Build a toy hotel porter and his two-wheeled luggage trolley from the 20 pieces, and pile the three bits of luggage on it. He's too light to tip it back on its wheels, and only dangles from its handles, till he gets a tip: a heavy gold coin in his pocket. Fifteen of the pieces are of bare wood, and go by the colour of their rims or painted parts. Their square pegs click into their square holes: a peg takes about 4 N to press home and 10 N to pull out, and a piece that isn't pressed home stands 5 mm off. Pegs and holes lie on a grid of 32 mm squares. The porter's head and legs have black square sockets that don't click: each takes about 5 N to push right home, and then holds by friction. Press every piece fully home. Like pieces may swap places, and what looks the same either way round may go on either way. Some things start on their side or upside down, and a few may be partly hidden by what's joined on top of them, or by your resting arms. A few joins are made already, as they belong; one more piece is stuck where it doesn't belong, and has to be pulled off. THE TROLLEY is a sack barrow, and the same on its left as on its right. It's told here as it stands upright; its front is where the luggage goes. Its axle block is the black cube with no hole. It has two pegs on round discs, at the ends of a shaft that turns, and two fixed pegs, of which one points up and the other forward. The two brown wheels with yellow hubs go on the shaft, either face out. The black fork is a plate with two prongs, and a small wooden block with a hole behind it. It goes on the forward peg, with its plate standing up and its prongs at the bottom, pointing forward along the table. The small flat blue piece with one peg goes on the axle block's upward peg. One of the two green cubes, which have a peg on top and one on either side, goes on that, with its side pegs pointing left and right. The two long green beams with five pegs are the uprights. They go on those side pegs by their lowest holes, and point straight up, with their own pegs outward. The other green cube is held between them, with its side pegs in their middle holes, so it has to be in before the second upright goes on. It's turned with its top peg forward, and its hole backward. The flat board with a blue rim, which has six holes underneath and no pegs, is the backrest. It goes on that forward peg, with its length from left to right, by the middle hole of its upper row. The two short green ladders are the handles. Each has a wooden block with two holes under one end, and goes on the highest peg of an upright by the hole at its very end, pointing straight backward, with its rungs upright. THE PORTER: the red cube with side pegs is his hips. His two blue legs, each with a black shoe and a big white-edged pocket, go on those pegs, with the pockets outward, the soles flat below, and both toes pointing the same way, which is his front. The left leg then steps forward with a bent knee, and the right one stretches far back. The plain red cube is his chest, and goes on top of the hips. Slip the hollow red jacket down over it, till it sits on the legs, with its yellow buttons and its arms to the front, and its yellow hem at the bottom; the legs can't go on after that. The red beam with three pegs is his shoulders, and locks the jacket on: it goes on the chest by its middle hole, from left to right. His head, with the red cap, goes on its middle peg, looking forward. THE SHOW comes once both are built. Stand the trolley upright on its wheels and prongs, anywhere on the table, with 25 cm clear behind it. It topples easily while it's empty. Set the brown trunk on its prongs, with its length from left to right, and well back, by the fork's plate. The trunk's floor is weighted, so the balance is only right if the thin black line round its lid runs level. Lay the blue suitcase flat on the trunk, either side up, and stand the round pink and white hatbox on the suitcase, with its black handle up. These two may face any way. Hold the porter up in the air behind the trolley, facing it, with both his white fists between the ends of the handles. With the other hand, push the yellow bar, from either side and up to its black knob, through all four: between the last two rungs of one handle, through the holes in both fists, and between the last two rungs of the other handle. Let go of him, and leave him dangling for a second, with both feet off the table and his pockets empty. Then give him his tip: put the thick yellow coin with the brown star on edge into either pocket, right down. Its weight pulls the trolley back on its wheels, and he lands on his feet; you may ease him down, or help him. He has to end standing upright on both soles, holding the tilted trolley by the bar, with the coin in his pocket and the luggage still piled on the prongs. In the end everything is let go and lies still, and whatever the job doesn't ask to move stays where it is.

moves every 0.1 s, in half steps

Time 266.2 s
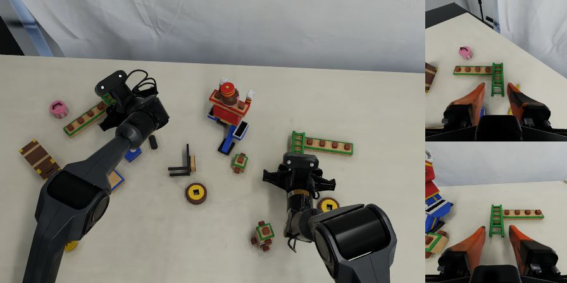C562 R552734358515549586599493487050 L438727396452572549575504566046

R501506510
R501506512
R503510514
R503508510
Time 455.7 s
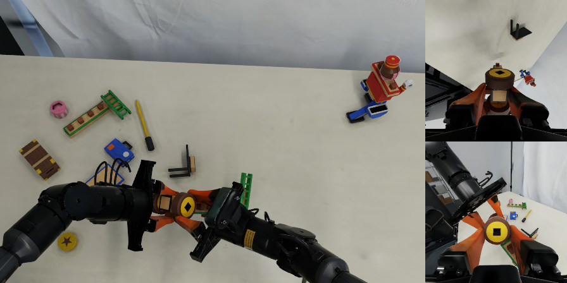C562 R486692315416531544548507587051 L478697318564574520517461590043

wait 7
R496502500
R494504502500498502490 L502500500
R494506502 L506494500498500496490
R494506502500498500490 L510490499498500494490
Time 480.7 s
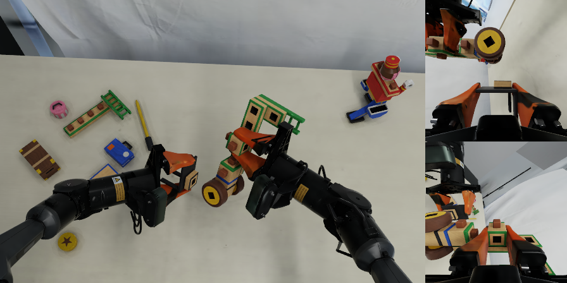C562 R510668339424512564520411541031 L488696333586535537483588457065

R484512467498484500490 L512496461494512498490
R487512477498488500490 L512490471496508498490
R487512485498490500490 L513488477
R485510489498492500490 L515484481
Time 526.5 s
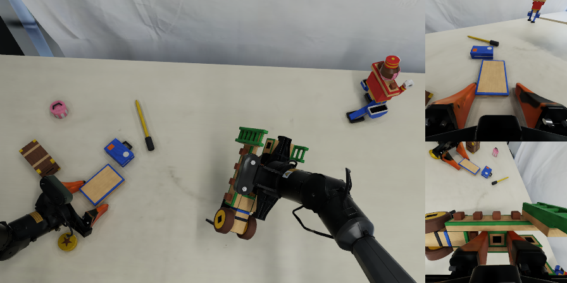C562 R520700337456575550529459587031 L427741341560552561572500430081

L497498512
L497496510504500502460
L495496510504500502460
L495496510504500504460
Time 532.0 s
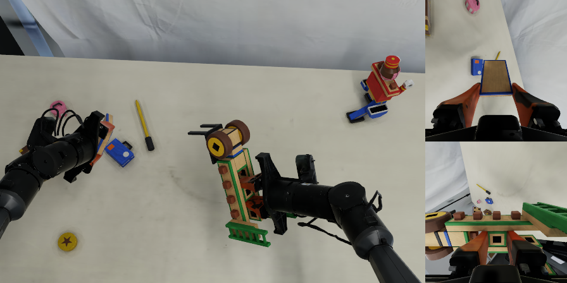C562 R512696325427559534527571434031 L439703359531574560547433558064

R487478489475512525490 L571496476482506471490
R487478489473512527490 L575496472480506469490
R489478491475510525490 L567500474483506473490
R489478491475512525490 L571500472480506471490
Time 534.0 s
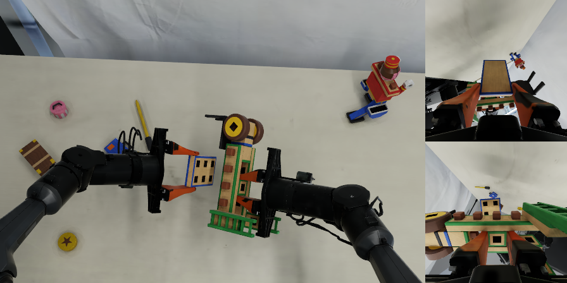C562 R509690325419547534489545411031 L489694336586548517512449585064

R496496494 L539478474485506485490
R496496496 L533480476487506487490
L523488485489506491490
L517488487494504492490
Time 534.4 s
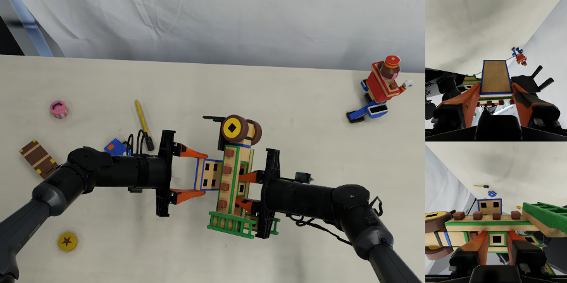C562 R508690324418547533490544411031 L494692333589544513511453588064

L515488489496504494490
L515486487496504496490
L515484489
L513482489
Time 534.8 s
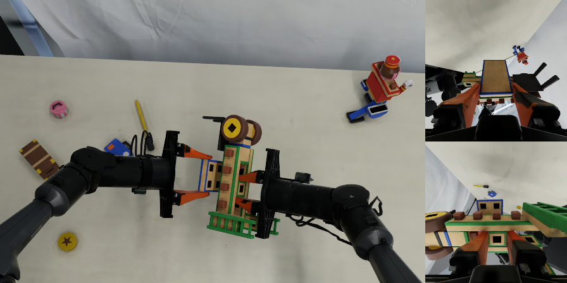C562 R508690324418547533490544411031 L496691332589543512511455589064

L511482489
L508486492
L504488496
L502492498
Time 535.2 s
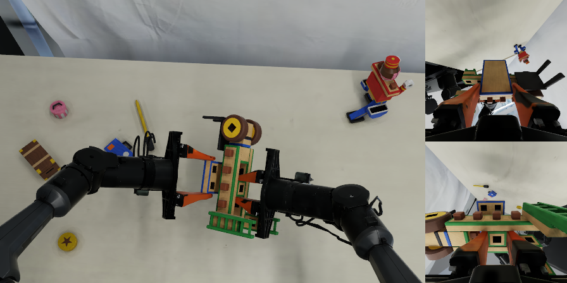C562 R508690324418547533490544411031 L497689331590543510511456589064

L500492500
L500492500
L500492500
L500494500
L500496498
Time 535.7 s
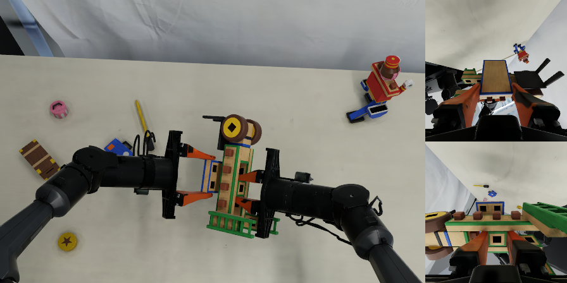C562 R508690325418547533490544411031 L497689331590543511511455589064

hold
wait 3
L500494498
L498488498
L502488498500502498490
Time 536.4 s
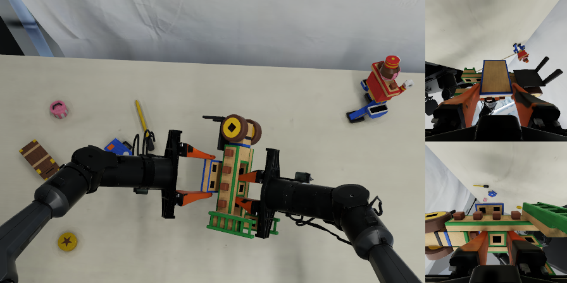C562 R508690325418547533490544411031 L497688331590543511511454588064

L504490496
L504494494
L504496494
L504498494
L502498496
L502498496
L502498496
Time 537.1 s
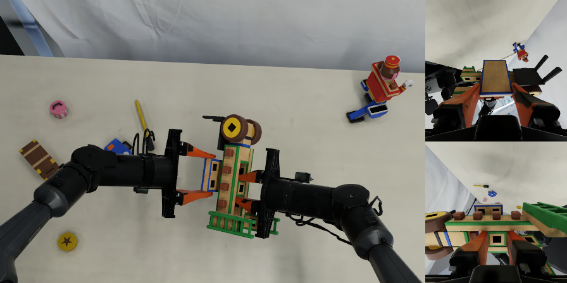C562 R508690325418547533490544411031 L497687330590543511511454588064

L502498496
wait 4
L502498498
L502498498
L504498498
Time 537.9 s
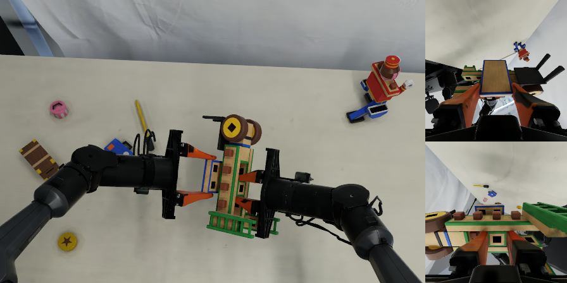C562 R508690325418547533490544411031 L498687330590542510512454588064

L504498498
L504496498
L504496500
L506494498
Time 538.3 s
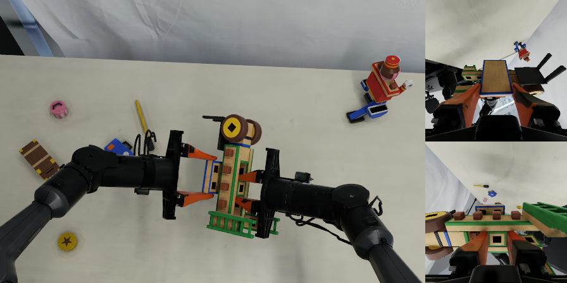C562 R508690325418547533490544411031 L498687329590542510512455588064

L510494497
L508494498
L508494498
L508494496
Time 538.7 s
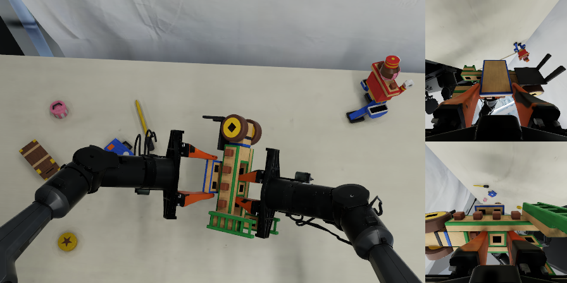C562 R508690325418547533490544411031 L498687330590543510511455588064

L506494496
L506494496
hold
hold
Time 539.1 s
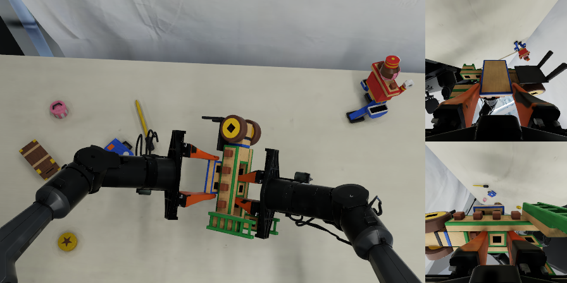C562 R508690324418547532490544411031 L499686329590542510512454588064

hold
R500502500 L511488481496508494490
L520476465493514488490
R498504498 L531460442491524482490
R496506498498498500490 L540446422489532479490
R498508500 L540448422489532481490
R500510502 L534456428489528483490
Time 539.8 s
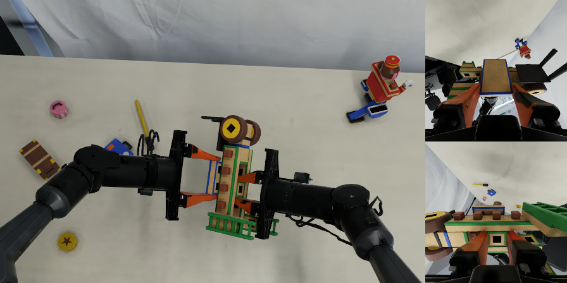C562 R507689324417546532491545411031 L500684328591540508512455588064

R500510502 L534456428489528483490
R498510502 L534458430491528484490
R498510502 L534458430489528485490
R500510504 L527468446491520488490
R502510504 L520478461493514490490
R502510506500502498490 L516484469496512492490
R502508506 L513490477496508494490
R504508506 L511494483496506496490
R504508506 L507496488498504498490
R504508506 L508498492
R502508506 L504500496498500500490
R502508506 L502504500500498500490
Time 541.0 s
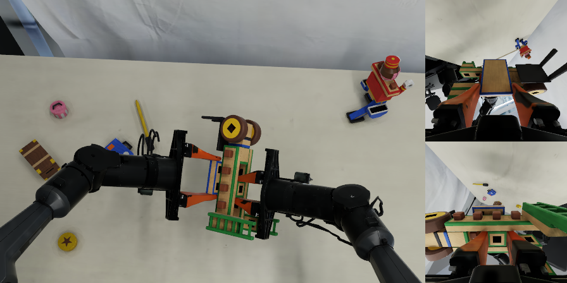C562 R508689324417546532491545411031 L500684328591541508512455588064

R502506506 L500506506500496502490
R502506504 L498508508
R502504502 L500506506
R502504502 L500506504
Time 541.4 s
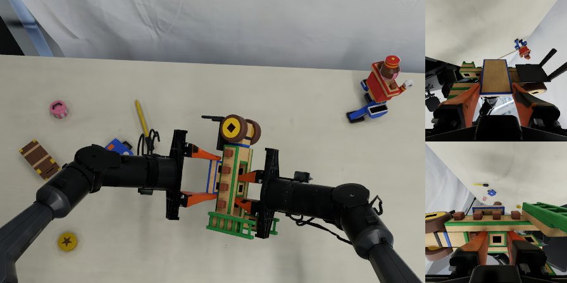C562 R508690324417546532491545411031 L500685329591541509512455588064

R502504502 L500506504
L500506504
L500504504
L500504504
L500504504
L500504502
L500504502
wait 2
L498502502500498502516
L498502502500498502516
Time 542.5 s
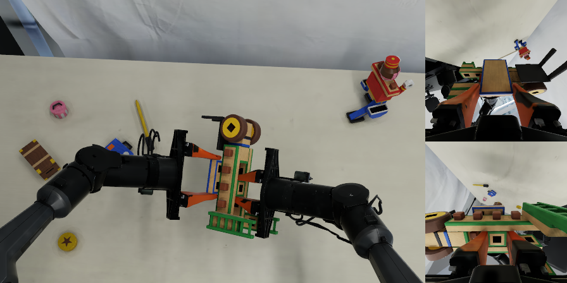C562 R508690325418547532490545411031 L500685329591541509512455588071

L498502502500498500513
R498496494 L498502500
R496492492
R496494492 L496504500
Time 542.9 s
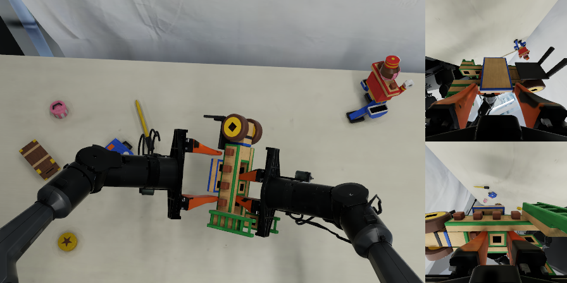C562 R508691325418548533490545411031 L500684329591541510510456589078

R498494494 L496504498
R498494494 L498504498
R498494494
R498494496
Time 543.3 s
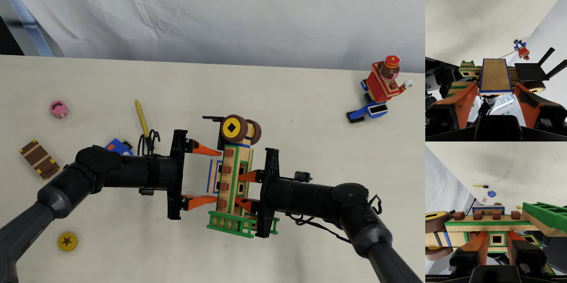C562 R508691325418547532491544411031 L500685329591541510511455589078

R500496498
hold
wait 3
R512506501508500492490 L480492497
R522514503513500483490 L462484496
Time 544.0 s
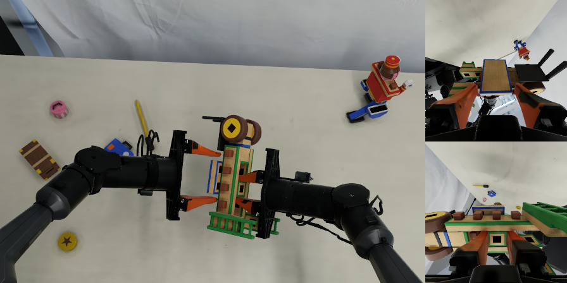C562 R508690324418547532492546411031 L499684329590541510511454588078

R536522506523498473490 L452494497509500510500
R547530512528496464490 L452508497515500519500
R555534515532496458490 L462526500523498527500
R559534515534494456490 L470540508530496532500
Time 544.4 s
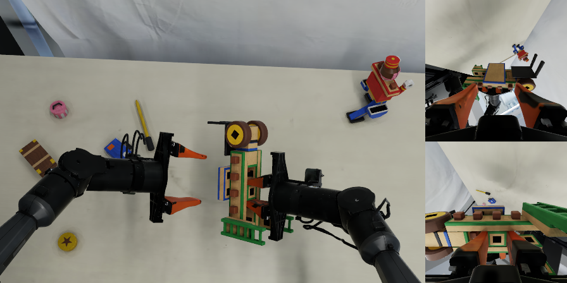C562 R515694324425556536504558418031 L491685328586549514516447583078

R559532517534494454490 L473544519534494534500
R561532519532492454490 L475542521538496534500
R561530519531492452490 L475538521540496532500
R563528519531492452490 L473534523540498532500
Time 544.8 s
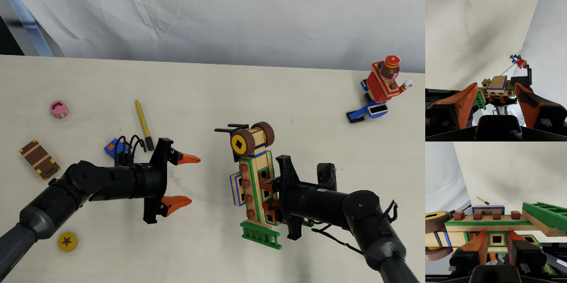C562 R523699325437566541524567430031 L487692331575560527526435572078

R563524521531492452490 L473528523540500532500
R563522523529490452490 L473524525542500532500
R563518525529490452490 L475520523542502532500
R565516525529488452490 L477516525544502532500
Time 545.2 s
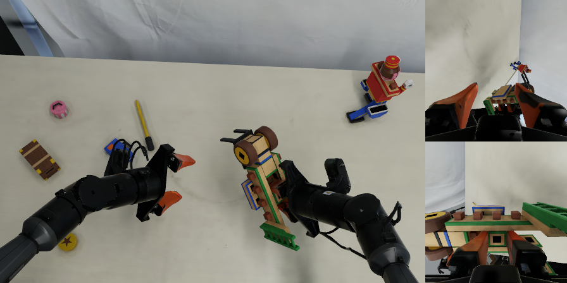C562 R531703326449573545545568442031 L483696334564565540539427556078

R563512525529488452490 L479510525544504530500
R564510527529486452490 L479504523546506528500
R562506529529486452490 L483498523545506526500
R562504529529486452490 L487494521545508526500
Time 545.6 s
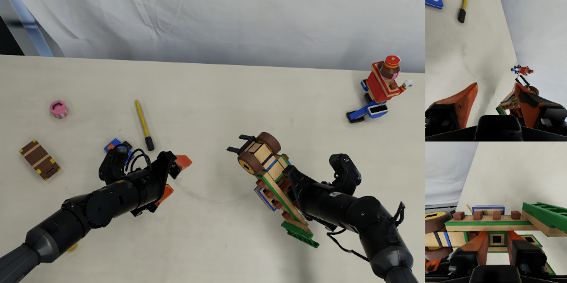C562 R539705327461577550566562457031 L480698337556563553552423536078

R562500531529484452490 L491488519545508526500
R562498531529484450490 L495482516547510524500
R558496533529484450490 L499478512547512522500
R556492533529484450490 L503476510547514522500
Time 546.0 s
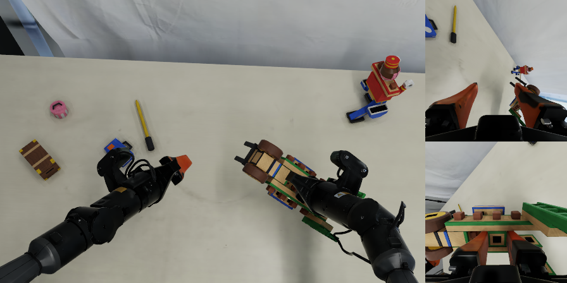C562 R547707329473579555583548472031 L479696338552556564564425514078

R554490533527482452490 L506472506547514520500
R552486533527480452490 L510470503549516519500
R550482535527480452490 L516470497549518517500
R548480537527480452490 L520468493549518515500
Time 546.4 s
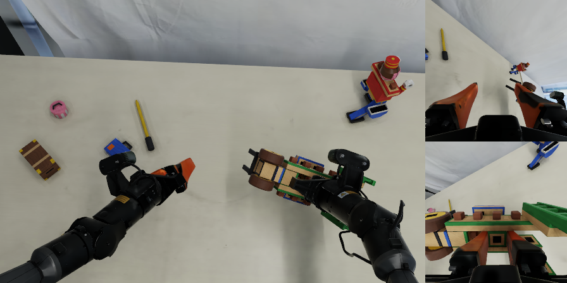C562 R553707332482578560595530489031 L481693338553545572573432489078

R546478538527480452490 L523468485547520516472
R542474540529478452490 L527468481547522514472
R538472540529476452490 L531470472547524512484
R534472540527476452490 L532470466547526512500
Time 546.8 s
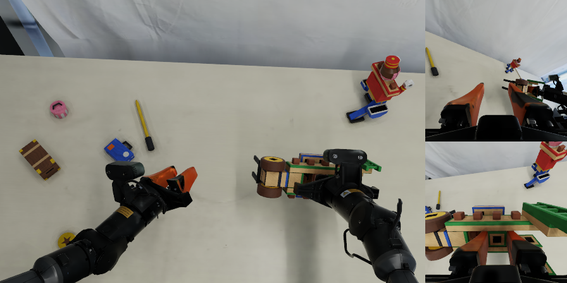C562 R558705335491575565600507506031 L485689334559532574575444464050

R532470540527476452490 L541476472543524510500
R530470540527476452490 L545482480536522508500
R524468543528474454490 L546492506524514503500
R520468543528474454490 L543506524512508501500
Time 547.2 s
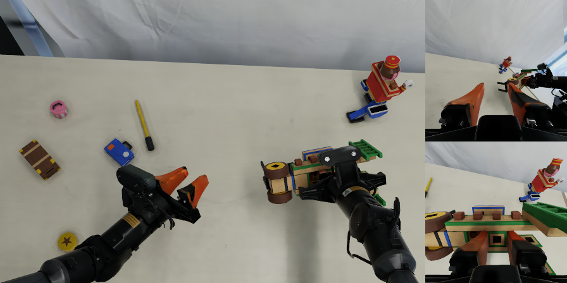C562 R562703338497571571596483521031 L491686331566522572572456447050

R516468541526472455490 L531506524
R512466541526474457490 L519498517
R508464542526472455490 L509496512
R504462544528470456490 L507496510
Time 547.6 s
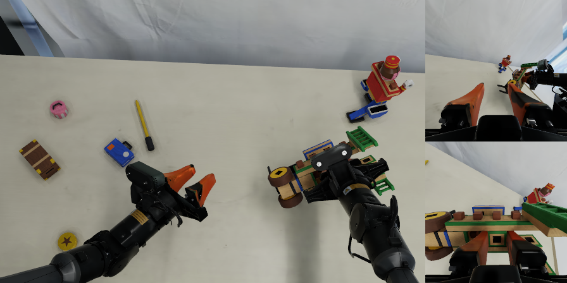C562 R564701341500566575586461534031 L494687332567521571572457445050

R498462544528470456490 L505496510
R494460542528468458490 L505496510
R490460543528468456490 L504496508
R488458543528466458490 L502496506
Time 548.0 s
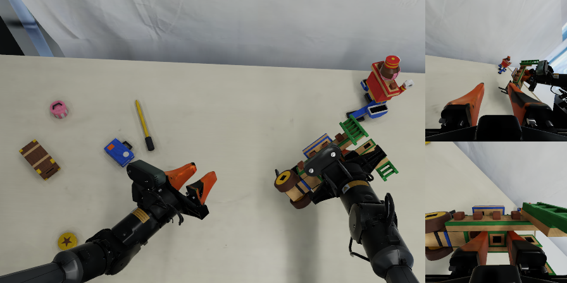C562 R565698345502560580568441543031 L494687334567520571571456445050

R482458541528466458490
R476458541528464460490
R470458540528462460490
R464458540528462462490
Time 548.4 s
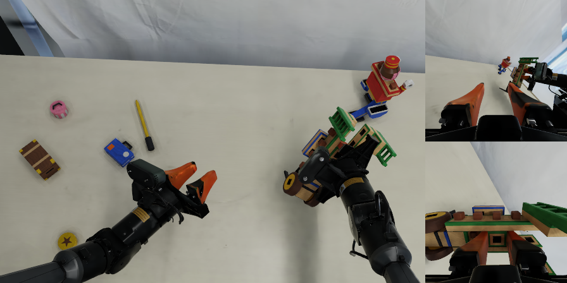C562 R564696348500555583544425549031 L494687334567520571571456445050

R458458538528460464490
R454458537528460464490
R450458535528458464490
R446460533528458464490
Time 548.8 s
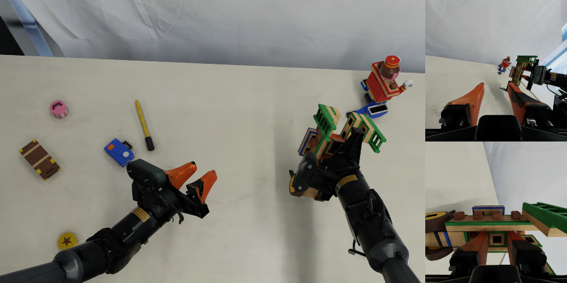C562 R561694351495550586518416550031 L494687334567520571571456445050

R442460531528456466490
R437462529528456466490
R435462527528454466490
R431464526526454467490
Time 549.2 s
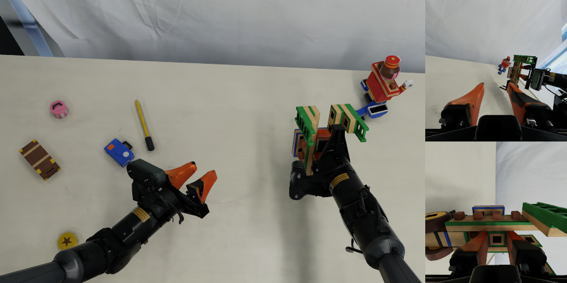C562 R555693353487547587491412546031 L494687334567520571571456445050

R427466522526454471490
R425470520526452471490
R423474516526452471490
R421476512527450473490
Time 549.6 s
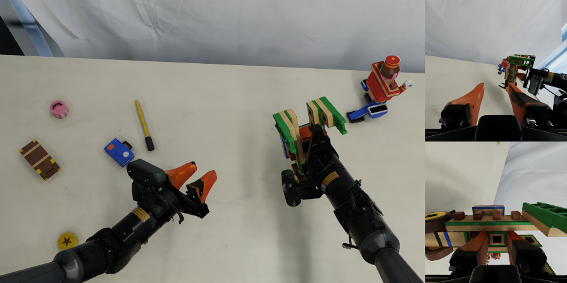C562 R548693354477545586465413536031 L494687334567520571571456445050

R416478508525450473490
R414480507525450475490
R412484503525448475490
R412486499525448477490
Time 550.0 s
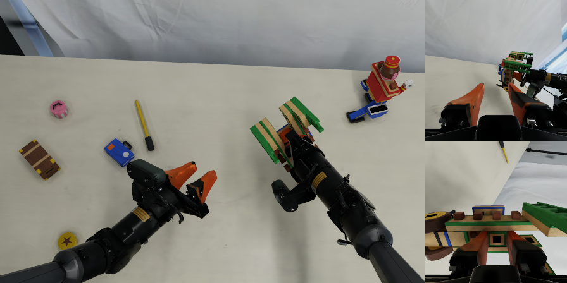C562 R539695354466544583444420520031 L494687334567520571571456445050

R411490493523446479490
R409492491523446479490
R409496485521446481490
R409500481521444481490
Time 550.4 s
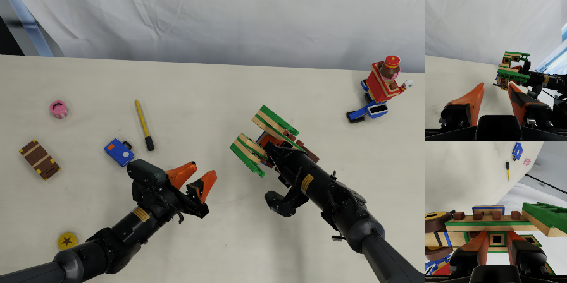C562 R529697352453546576430429500031 L494687334567520571571456445050

R409502477521444483490
R413504475519446485490
R429496480516458491490
R437496479514462495490
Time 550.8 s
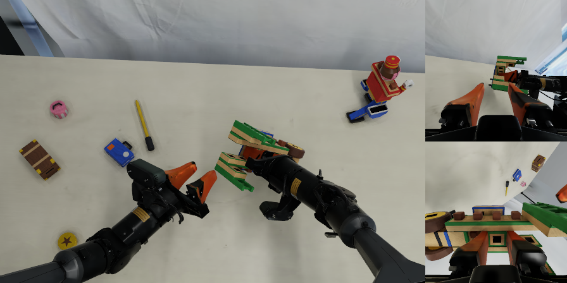C562 R521701349443548567424438480031 L494687334567520571571456445050

R441494481512464497490
R441496479512466497490
R445494481510468499490
R453488484508474502490
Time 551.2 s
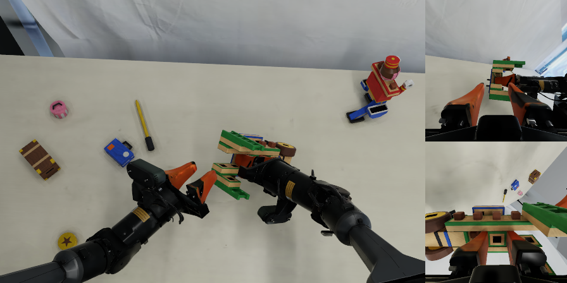C562 R516703347439550561424443470031 L494687334567520571571456445050

R457488486508478504490
R457488486508478504490
R457490486506476504490
R457490484506476506490
